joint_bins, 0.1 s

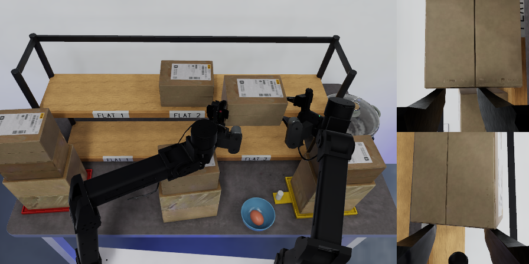R joints -13 75 93 -43 -40 -98, 380 -282 395, 81 45 -37, 41 2 91, 59. L joints -61 101 100 1 -41 90, 369 -94 402, 93 -35 -7, -7 0 -100, 37. Camera -246 -16 1084, 61 -1 -79, 2 -100 2

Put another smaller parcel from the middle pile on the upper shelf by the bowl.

126 137 135 129 126 126 166 132 138 139 127 132 128 106
